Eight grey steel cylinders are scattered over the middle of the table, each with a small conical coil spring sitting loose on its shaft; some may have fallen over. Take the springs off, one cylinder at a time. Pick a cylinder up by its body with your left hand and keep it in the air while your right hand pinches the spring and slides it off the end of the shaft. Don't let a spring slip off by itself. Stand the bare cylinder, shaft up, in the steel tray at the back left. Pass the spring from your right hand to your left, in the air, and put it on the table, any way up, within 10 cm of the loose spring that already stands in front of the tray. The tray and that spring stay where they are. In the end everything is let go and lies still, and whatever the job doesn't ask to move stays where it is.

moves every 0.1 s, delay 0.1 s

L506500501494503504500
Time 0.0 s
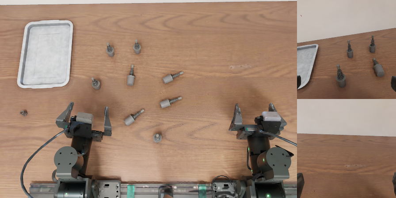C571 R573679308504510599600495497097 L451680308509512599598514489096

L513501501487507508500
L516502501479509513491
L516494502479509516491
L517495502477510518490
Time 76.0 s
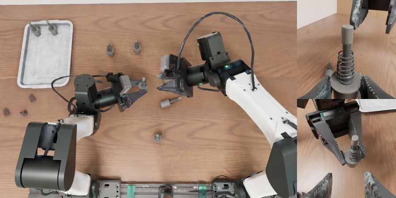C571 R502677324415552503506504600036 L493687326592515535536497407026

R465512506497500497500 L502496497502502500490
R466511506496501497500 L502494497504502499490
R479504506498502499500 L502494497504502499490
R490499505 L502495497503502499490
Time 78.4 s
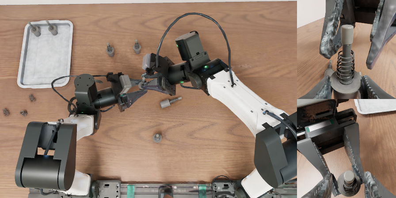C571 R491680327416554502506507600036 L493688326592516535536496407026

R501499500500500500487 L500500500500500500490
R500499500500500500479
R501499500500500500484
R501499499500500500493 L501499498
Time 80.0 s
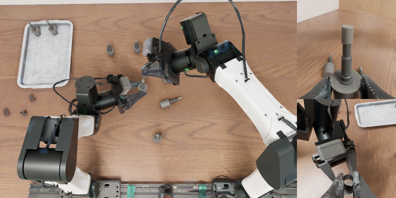C571 R492662328415553500505507600013 L490692327590518539541494409026

R486497502485503504490 L429495530502470502490
R476508504474507505490 L424493535502469502490
R472516507466511504490 L422491540503468502490
R472515507461513504490 L421490541504468502490
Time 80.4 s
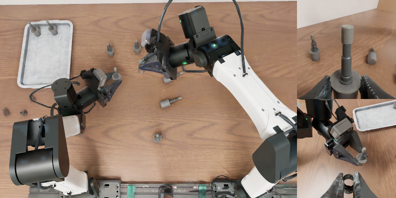C571 R488661331414550499510519598013 L466693339572520566569494427026

R472509508460515505490 L419494541503467502490
R472507509459515505490 L419499537500467502490
R472509508457515504490 L418500536500466502490
R471511509457515504490 L417498536501466502490
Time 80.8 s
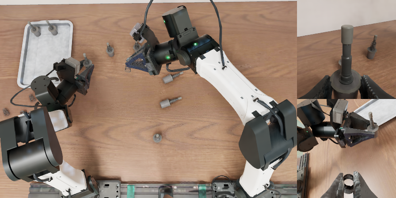C571 R478666336411545496522551583013 L441693352544521587590497456026

R469513509457515503490 L415500535500465501490
R465518515458518502490 L414501534500464502490
R462522522460520500490 L414501533500464502490
R460525523466517499490 L416503533499465501490
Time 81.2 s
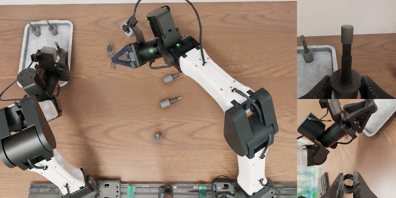C571 R466670341408539495530578555013 L415694364511522597599498489026

R460525524473514499490 L417505532499465501490
R467518519483510499490 L427507536501471502490
R474511515490506499490 L437511539501476502490
R486503510495504500490 L462520544501486501490
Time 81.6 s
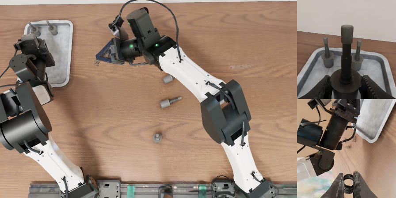C571 R453678348408539496536589530013 L392698377481524595598499520026

R495500506498503500490 L483526547501495501490
R501502504 L493526536
R501502503 L500525526500501500490
R501502503 L500513513
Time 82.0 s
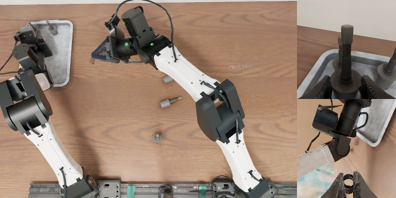C571 R450678349408538497536590526013 L384711391474526593596500527026

R501502503 L498500507
R501502502 L499493505
R501502502 L499491504
R501502502 L500493504
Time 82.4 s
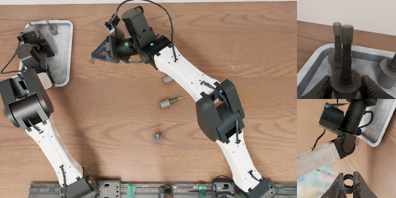C571 R450678349408538497536590526013 L384713392474526593596499527026

R501502502 L500494503
R501502502 L500494503
R501502502 L500494503
R501502502 L500494503
R501501501 L500494503
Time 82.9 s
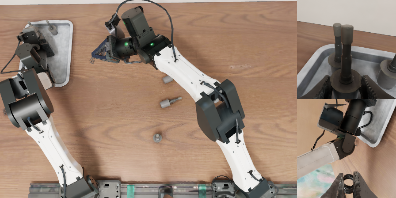C571 R450678349408538497537589526013 L384712392474526593596499528026

R501501501 L500494503
R501501501 L500496502
R501501501 L500497501
L501497501
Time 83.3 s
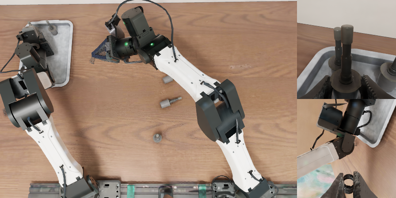C571 R450678349408539497537589526013 L384712392474525593596500528026

L501497501
L501497501
L501497501
L501498501
L501498501
L501498501
L501498501
L501498501
L501498501
L500498501
L500498501
L499498500
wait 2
L500506500
L500513500
L500515500499500500517
L501515499498500499517
L500508499499500500515
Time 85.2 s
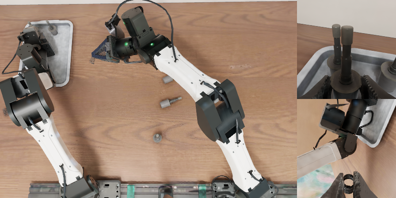C571 R450678349408539497537589526013 L384713393473524593596500527034

L500508499
L504499489
L507488481499500499500
L516476467500504499500
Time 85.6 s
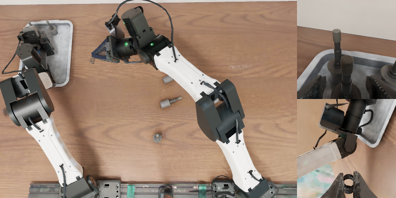C571 R450678349408539497537589526013 L384712392473523594596500527042

L521458459503509500500
L534454451503515502500
L545461445500519503500
L553476440496522502500
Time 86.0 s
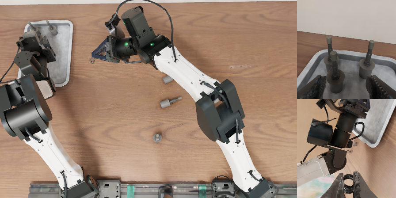C571 R450678349408539497537589526013 L394700378482521596598500518042

L558482439495523501500
L559483439496525500500
L560485438496525500500
L561486437497526500500
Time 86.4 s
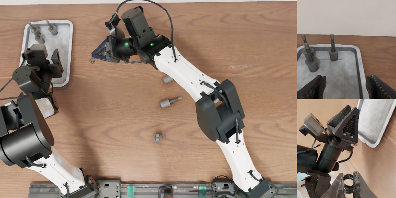C571 R450678349408539497537589526013 L409693362500524597600500500042

L562487436497527500500
L562488436497528499500
L562488436498528499500
L565489444499529500500
